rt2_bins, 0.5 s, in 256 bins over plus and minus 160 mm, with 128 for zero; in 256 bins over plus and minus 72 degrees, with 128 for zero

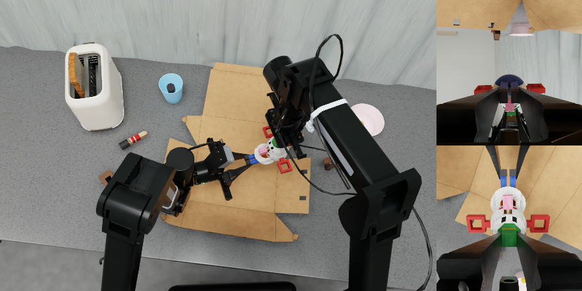R 388 -107 226, -4 1 -100, 96 28 -4, 18. L 362 -34 150, 28 -95 -11, 96 28 0, 25. Camera 60 52 956, 40 -2 -92, -2 -100 1

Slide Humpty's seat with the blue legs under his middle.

0 128 128 128 128 128 128 255 131 118 128 128 128 128 255
